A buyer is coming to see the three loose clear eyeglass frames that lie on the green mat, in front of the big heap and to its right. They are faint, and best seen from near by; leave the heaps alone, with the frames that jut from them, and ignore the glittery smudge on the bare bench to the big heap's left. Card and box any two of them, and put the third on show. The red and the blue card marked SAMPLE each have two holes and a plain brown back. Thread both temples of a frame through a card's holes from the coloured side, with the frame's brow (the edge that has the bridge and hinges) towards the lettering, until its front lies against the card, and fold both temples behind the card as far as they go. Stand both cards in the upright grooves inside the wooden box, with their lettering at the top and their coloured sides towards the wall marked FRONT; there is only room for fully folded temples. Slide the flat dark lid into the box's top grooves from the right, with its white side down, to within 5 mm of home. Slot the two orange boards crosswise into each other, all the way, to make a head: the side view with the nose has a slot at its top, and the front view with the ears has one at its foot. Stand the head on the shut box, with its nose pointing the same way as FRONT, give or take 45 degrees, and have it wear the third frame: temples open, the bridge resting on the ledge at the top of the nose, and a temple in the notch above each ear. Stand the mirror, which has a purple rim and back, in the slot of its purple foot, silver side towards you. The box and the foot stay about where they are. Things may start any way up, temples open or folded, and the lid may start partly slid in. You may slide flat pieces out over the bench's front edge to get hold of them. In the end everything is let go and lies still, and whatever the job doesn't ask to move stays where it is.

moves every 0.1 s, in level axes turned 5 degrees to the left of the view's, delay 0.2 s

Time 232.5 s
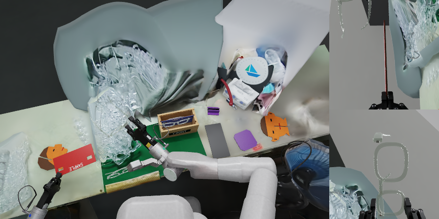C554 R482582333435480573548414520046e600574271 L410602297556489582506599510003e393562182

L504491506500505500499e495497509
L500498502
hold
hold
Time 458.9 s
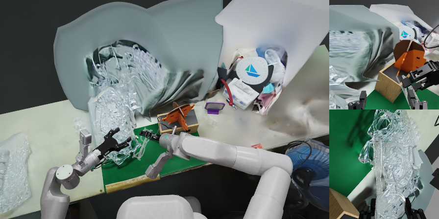C554 R499602323444570544433430527046e611565268 L476594324574520564567475430070e404596208

R520498491491511513490
R517499494491512513490
R512499495492512513490
R511501496492512513490
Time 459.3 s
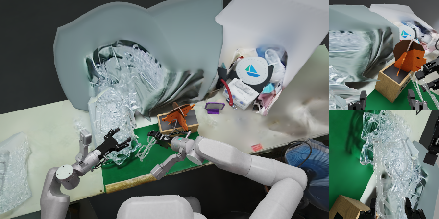C554 R506600320437562546457422547046e619568257 L476594324574520564567475430070e404596208

R508501496491512513490
R507502497491512513490
R503502499492511513490
R503503500492511513490
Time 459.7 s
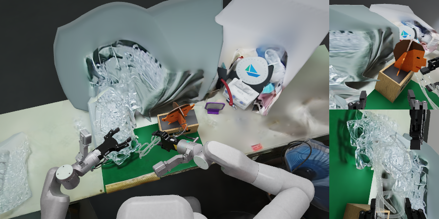C554 R509599319433555550482423561046e622571249 L476594324574520564567475430070e404596208

R501503500492512514490
R500503500492512513490
R498504499491511513490
R497502500492511514490
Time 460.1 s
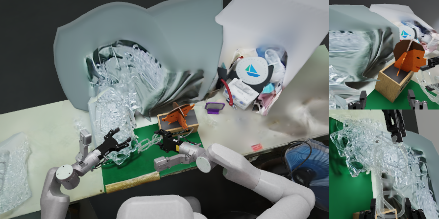C554 R509599320432547556508429570046e622576243 L476594324574520564567475430070e404596208

R496503501492512514490
R495504501491511514490
R494504502491511514490
R495504504492512514490
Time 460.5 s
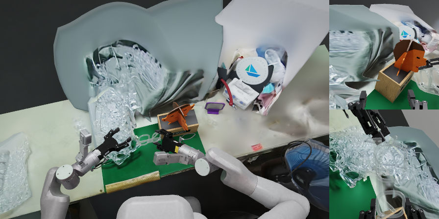C554 R507600321433540562533441574046e618584238 L476594324574520564567475430070e404596208

R493504503492512514490
R493504502491511514490
R493504502491511514490
R494504504492512514490e472526481
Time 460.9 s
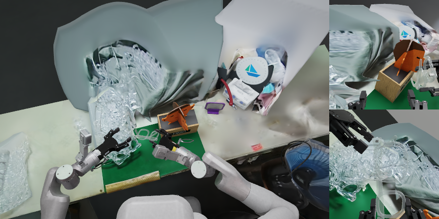C554 R505600323436535568553456572046e612592233 L476594324574520564567475430070e404596208

R493504503492512514490e469526480
R493505503491512514490
R492504503491511514490
R493504504491511514490
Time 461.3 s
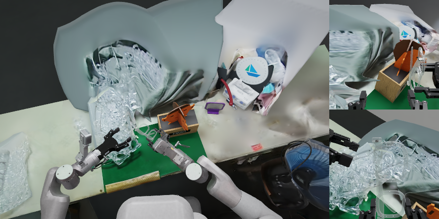C554 R503601325443530576574479564046e600601226 L476594324574520564567475430070e404596208

R496503502495507509490
R496503501495507509490
R496502504494510511490
R495502502495507508490
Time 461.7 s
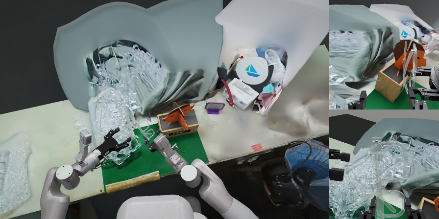C554 R502602326447529580582493557046e591606221 L476594324574520564567475430070e404596208

R495502502495507509490
R496502504493509511490
R496503502494507509490
R498501500498503504490
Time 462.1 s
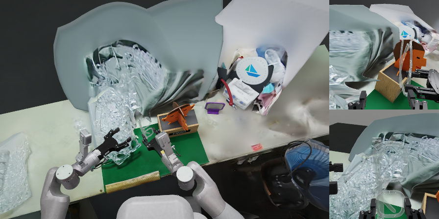C554 R500603327453528584588509547046e583609217 L476594324574520564567475430070e404596208

hold
hold
hold
hold
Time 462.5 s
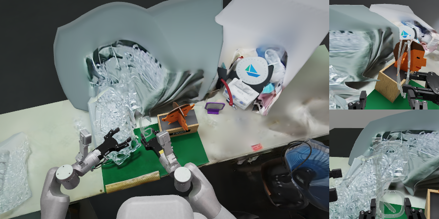C554 R499603327454528584589513544046e578610215 L476594324574520564567475430070e404596208

L505501504
L509501508
L512500511501500500500
L512499511
L508499507
L508499507
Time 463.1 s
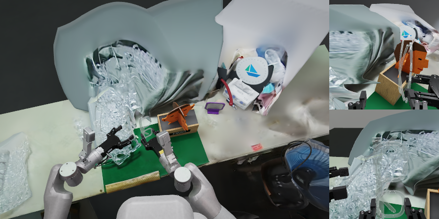C554 R499603327454528584589513544046e578610215 L480595328574520564567476430070e405598212

L509500509
L512499510
L511499511
L512500510
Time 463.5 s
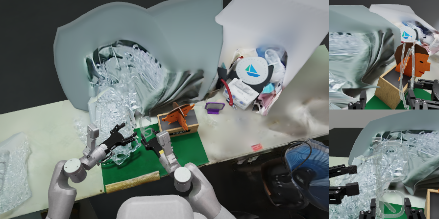C554 R499603327454528584589513544046e578610215 L483595330574520565567476430070e407600216

L512500510501500500500
L508500506
L507500507
L508501509
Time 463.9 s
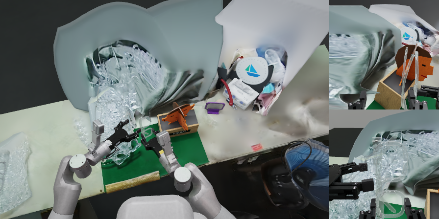C554 R499603327454528584589513544046e578610215 L487596334574520564567476430070e409602221

L504501511
L497502512
L494503513
L496501509
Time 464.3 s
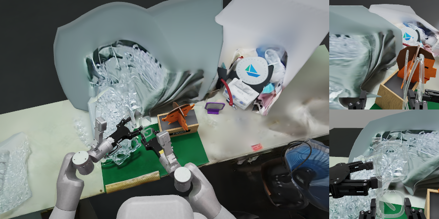C554 R499603328454528584589513544046e578610215 L488597338574519564567476430070e410602224

L496501509
L495501511
L493502514
L496500509
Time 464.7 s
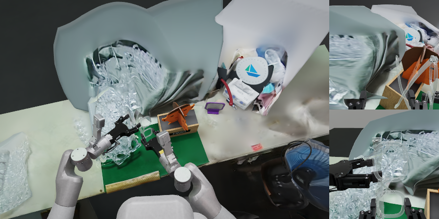C554 R499603328454528584589513544046e578610215 L485598342574519564567476430070e410602227

L497496509
L498493510
L496491512
L498493508
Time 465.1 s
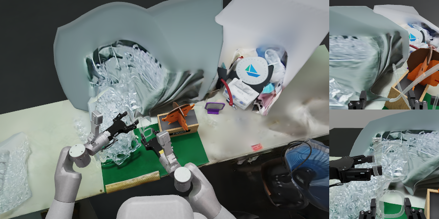C554 R499603328454528584589513544046e578610215 L484597346574519565567476430070e410601230

L499491507
L499489507
L499486508
L498486508
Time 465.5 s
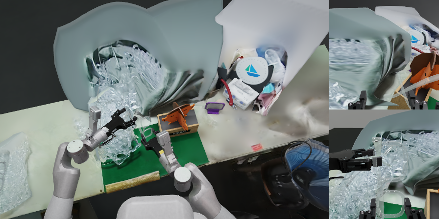C554 R499603328454528584589513544046e578610215 L483594349574520565567476430070e410601234

L499490506
L499489506
L499487506
L499488506
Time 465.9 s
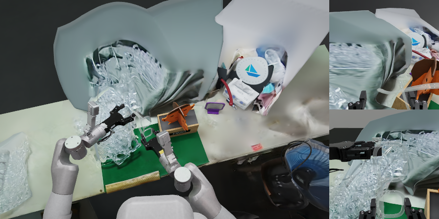C554 R499603328454528584589513544046e578610215 L482591351574520564567476430070e410600236

L499489505
L500489504
L500497501
L500506498
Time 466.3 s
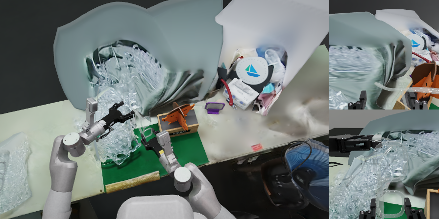C554 R499603328454528584589513544046e578610215 L482587352574520564567476430070e410599238

L500512496
L501515495
L501511497
L501511496
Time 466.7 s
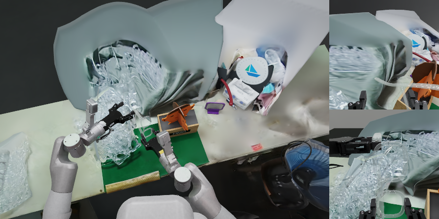C554 R499603328454528584589513544046e578610215 L482590351574519565568476430070e410600237

L501512496
L501516495
L501516495
L501511496
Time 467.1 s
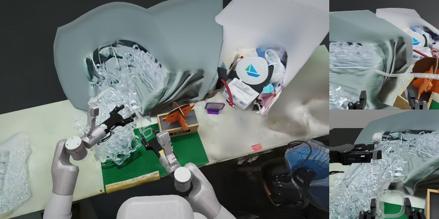C554 R499603328454528584589513544046e578610215 L482594350574519565567477430070e410600234

L502511496
L502513496
L502516495
L501516495
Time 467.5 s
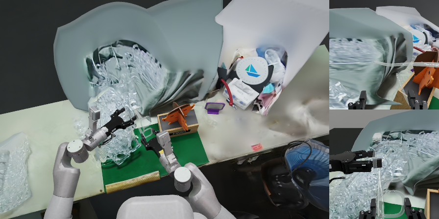C554 R499603328454528584589513544046e578610215 L482599349574519565568477430070e410601232

L501510496
L502511496
L502512496
L502516494
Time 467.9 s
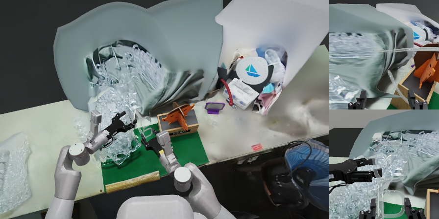C554 R499603328454528584589513544046e578610215 L482603347574519565568477430070e410602229

L502515494
L502510496
L502511497
L502513496
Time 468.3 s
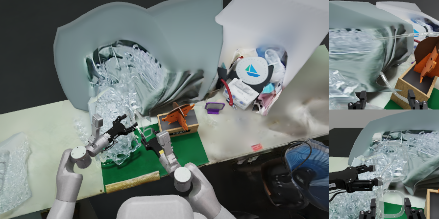C554 R499603328454528584589513544046e578610215 L482609345574519565568477430070e410602227

L502512495
L502510496
L502510497
L498503496
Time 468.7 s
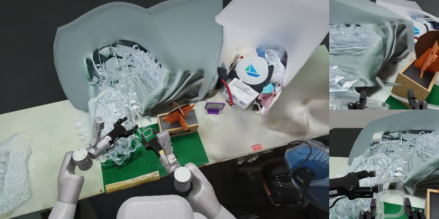C554 R499603328454528584589513544046e578610215 L482612344574519565568477430070e410602226

L494494494
L493490495
L494493496
L496497496
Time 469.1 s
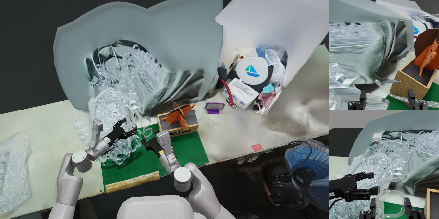C554 R499603327454529584589513544046e578610215 L480612342574519565567476430070e409602224

L496498496
L497498496
L497498497
L497498497
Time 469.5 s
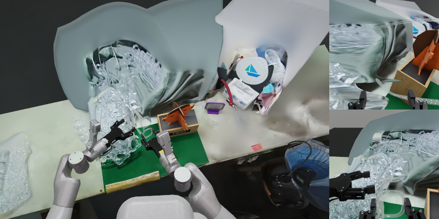C554 R499603327454528584589513544046e578610215 L478611341574519565567476430070e408601222

L497498497
L497498497
L497498497
L497498497
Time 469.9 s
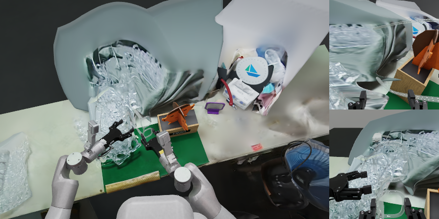C554 R499603327454528584589513544046e578610215 L477610340574519565567476430070e407600221

L498498497
L498498497
L497498497
L497498497
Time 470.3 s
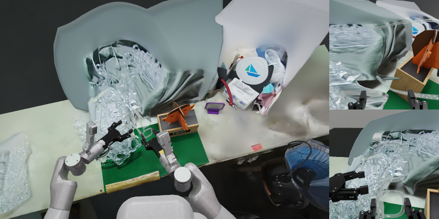C554 R499603327454528584589513544046e578610215 L476610339574519565567476430070e406599220

L499498498
hold
hold
hold
